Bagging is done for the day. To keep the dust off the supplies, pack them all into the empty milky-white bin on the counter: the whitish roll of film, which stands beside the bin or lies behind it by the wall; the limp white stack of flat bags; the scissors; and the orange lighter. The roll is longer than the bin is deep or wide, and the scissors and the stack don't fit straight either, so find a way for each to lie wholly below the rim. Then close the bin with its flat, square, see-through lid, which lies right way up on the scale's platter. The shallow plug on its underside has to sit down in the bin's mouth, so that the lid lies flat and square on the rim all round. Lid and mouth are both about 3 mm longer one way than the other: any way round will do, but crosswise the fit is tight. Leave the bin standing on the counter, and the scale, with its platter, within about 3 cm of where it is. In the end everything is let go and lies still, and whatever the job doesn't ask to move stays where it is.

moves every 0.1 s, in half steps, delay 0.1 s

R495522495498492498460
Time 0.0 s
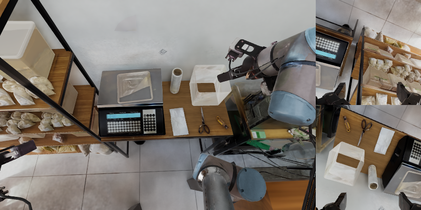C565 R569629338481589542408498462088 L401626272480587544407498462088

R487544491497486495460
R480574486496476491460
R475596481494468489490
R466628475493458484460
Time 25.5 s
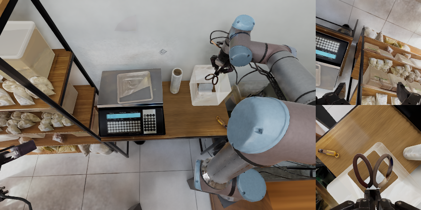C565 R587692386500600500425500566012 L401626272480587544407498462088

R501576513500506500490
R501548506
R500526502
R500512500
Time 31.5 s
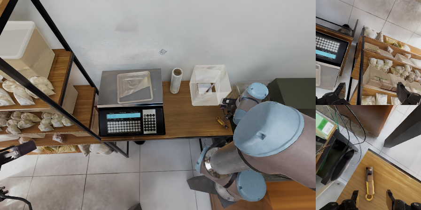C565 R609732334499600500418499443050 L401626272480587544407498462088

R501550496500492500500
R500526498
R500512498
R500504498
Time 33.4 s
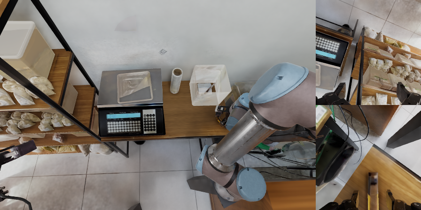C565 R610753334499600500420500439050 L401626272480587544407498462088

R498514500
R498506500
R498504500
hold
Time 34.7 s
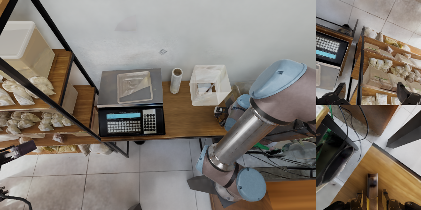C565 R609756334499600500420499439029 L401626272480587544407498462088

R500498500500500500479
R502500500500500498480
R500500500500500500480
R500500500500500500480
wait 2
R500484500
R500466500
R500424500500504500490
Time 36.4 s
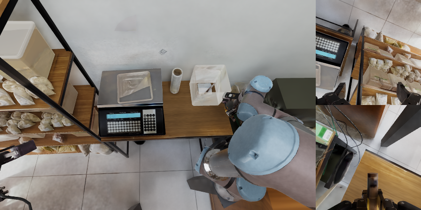C565 R609719336499600497410498457020 L401626272480587544407498462088

R422380621487602501490
R412418639485608501490
R405448652485610501490
R402470659485612501490
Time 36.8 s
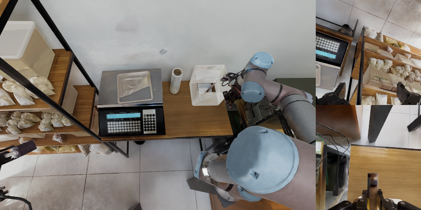C565 R601703350497600493400497496020 L401626272480587544407498462088

R399482663485612501490
R402490658485606501490
R408494649487600501490
R424496623490582500490
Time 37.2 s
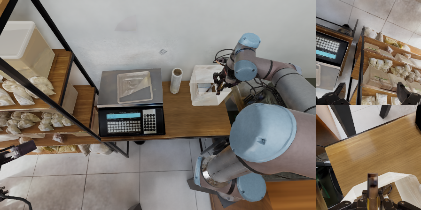C565 R589700369493599490409497541020 L401626272480587544407498462088

R439498598492566500490
R458500565494544501490
R473500539496528499490
R485500521498514500490
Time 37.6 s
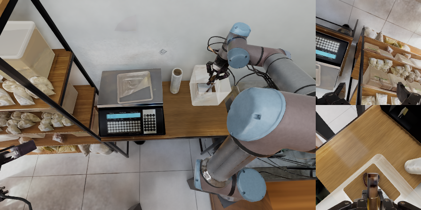C565 R581700381489599489425499566020 L401626272480587544407498462088

R494500511498508500490
R497500505
hold
hold
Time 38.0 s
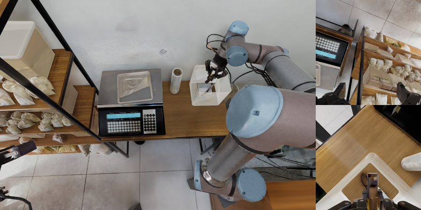C565 R580699383489599489428500570020 L401626272480587544407498462088

hold
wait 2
R500516500
R500532500
R500568500
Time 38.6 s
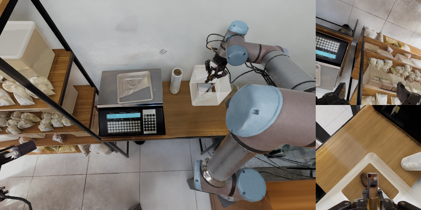C565 R580700383489599488429500570020 L401626272480587544407498462088

R500600498
R500640498
R500668498
R500682498
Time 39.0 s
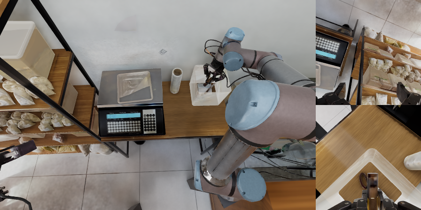C565 R580711384489599489429500570020 L401626272480587544407498462088

R500686498
R501666496
R501648496
R501618496
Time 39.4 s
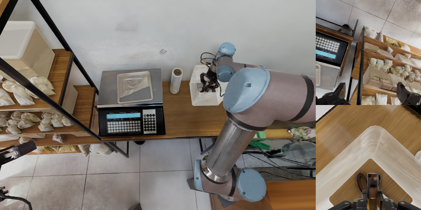C565 R580732384489599489428500570020 L401626272480587544407498462088

R501594496
R500562498
R500538498
R500522498
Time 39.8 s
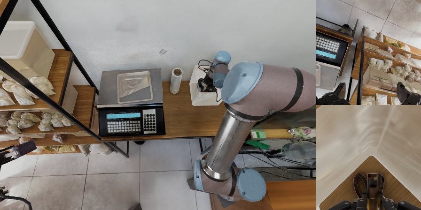C565 R580744384489599489428500570020 L401626272480587544407498462088

R500510498
R500506498
hold
hold
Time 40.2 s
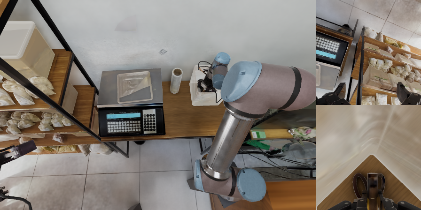C565 R580746383489599489428500570020 L401626272480587544407498462088

hold
hold
hold
R502498500500500500518
R502498500500500500518
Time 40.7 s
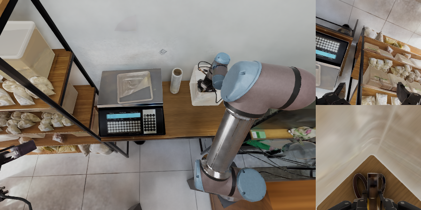C565 R580746383489599488428500570020 L401626272480587544407498462088

R502498500500500500518
R500498500500498500518
R500498502500498500512
hold
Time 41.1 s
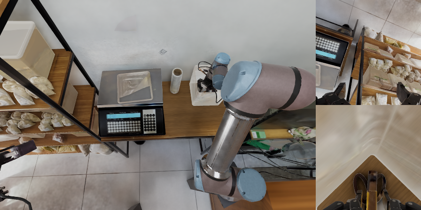C565 R580746383489599488428500570038 L401626272480587544407498462088

hold
hold
hold
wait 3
R500484498502500498540
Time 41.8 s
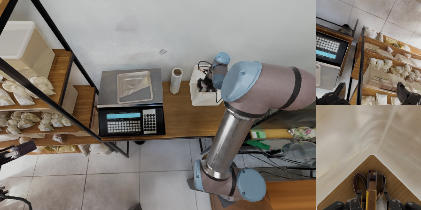C565 R580746384489599488428500569038 L401626272480587544407498462088

R500468498504498499540
R500432498509496498540
R500400498511492496540
R500360498518488493528
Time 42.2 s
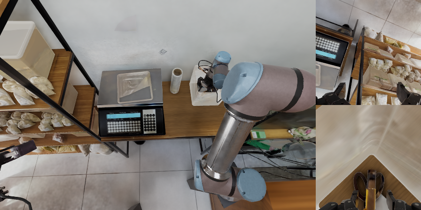C565 R580742384490599490427499569059 L401626272480587544407498462088

R498330500522484492513
R480314500533476486500
R459308502544470483500
R426334503558460477500
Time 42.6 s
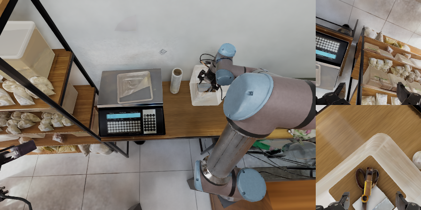C565 R579723384494600499423496563079 L401626272480587544407498462088

R399358506569454473500
R374398507575448471500
R358430505580444469500
R346460505584442468500
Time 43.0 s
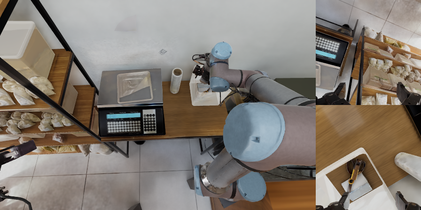C565 R569706385502597525412490546079 L401626272480587544407498462088

R340478506584442468500
R338500503586442469500
R338520501584442468500
R369554500573450474500
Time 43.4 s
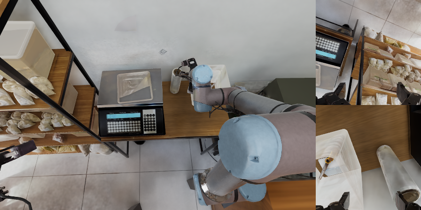C565 R550702387504582558402491519079 L401626272480587544407498462088

R401584496560460478500
R438590493542472484500
R467586493529482490500
R483564492516488493500
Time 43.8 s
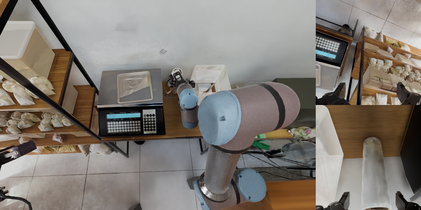C565 R536710388498563578400498500079 L401626272480587544407498462088

R493542494509494496500
R497524495
R499514496
R501508496
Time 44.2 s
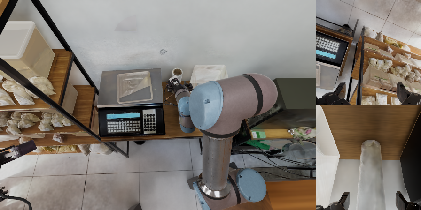C565 R535716387497559581400500496079 L401626272480587544407498462088

R502506498
R502504498
hold
hold
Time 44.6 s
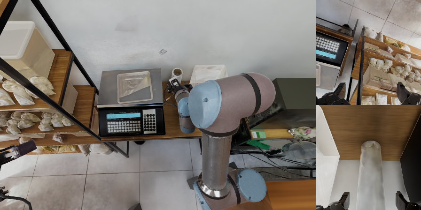C565 R535716387497559581400500496079 L401626272480587544407498462088

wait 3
R500508512
R498518522
R495534542
R496546558
R496550567
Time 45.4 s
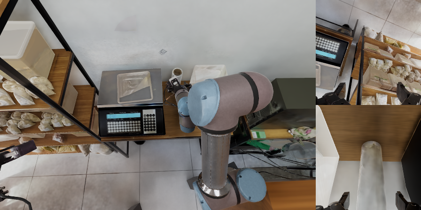C565 R535719389497559581400500496079 L401626272480587544407498462088

R496552571
R497546565
R497540556
R498528540
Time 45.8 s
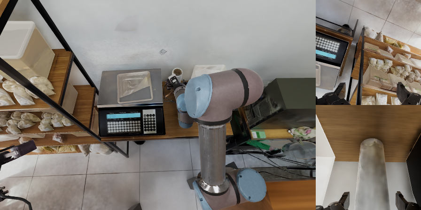C565 R534725397497559581400500496079 L401626272480587544407498462088

R497520526
R499512514
R498506508
R499502504
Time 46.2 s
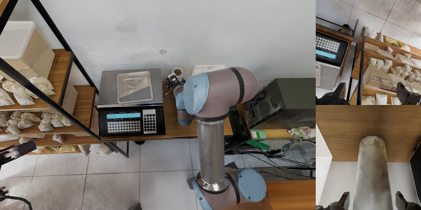C565 R534727401497559581400500496079 L401626272480587544407498462088

hold
hold
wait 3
R500500500500500502460
R500500500500500502460
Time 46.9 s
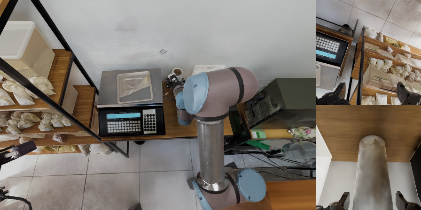C565 R534728401497559581400500496079 L401626272480587544407498462088

R500500500500500502460
hold
R500500500500500500460
R500500500500500500460
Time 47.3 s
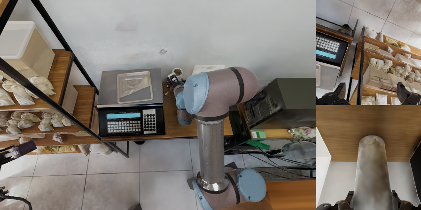C565 R534728401496559581400500496065 L401626272480587544407498462088

R500500498500500500460
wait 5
R500484502
R500468502
R500432502496498497490
R500398502496496497490
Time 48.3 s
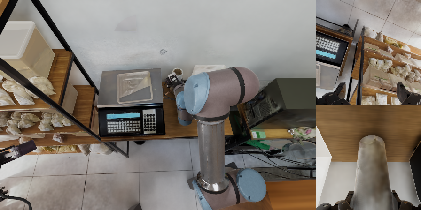C565 R534726401496559581400500496065 L401626272480587544407498462088

R500358500491492494490
R500328500487488493490
R502308498481484492490
R507296497478482489490
